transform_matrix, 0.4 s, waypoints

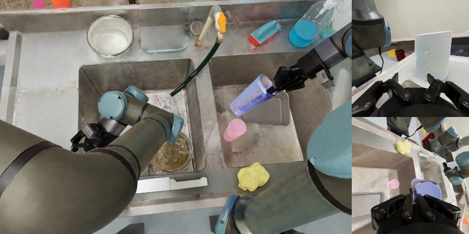R 471 -318 430, -22 61 -76, 16 79 59, 6. L 293 337 345, -60 71 -37, 79 60 -14, 88. Camera 163 59 1175, 31 -7 -95, -10 -99 4
right matrix: -0.964 0.155 -0.217 0.471 -0.010 0.790 0.612 -0.318 0.267 0.592 -0.760 0.430; gripper: 0.006
left matrix: -0.121 0.792 -0.599 0.293 0.375 0.595 0.711 0.337 0.919 -0.138 -0.369 0.345; gripper: 0.088

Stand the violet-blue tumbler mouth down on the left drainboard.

right matrix: -0.883 0.395 -0.254 0.435 0.040 0.603 0.797 -0.273 0.468 0.693 -0.548 0.404; gripper: 0.000
left matrix: -0.121 0.792 -0.599 0.293 0.375 0.595 0.711 0.337 0.919 -0.139 -0.368 0.345
